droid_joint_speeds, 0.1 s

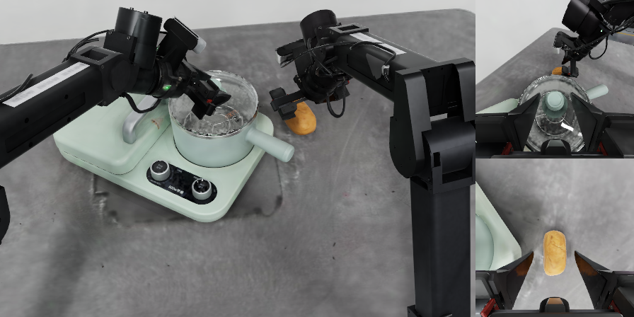R joints 8 122 99 -41 -8 -10, 509 -210 55, 36 14 -92, 35 -94 0, 76. L joints -30 116 99 -23 25 19, 457 -39 177, 38 -71 -60, -87 -49 2, 55. Camera -152 -9 763, 61 -7 -79, -11 -99 0

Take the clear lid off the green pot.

[0.03, 0.13, -0.08, 0.21, -0.01, -0.01, 0.19, -0.01, 0.00, -0.02, 0.02, 0.00, 0.00, 0.85]
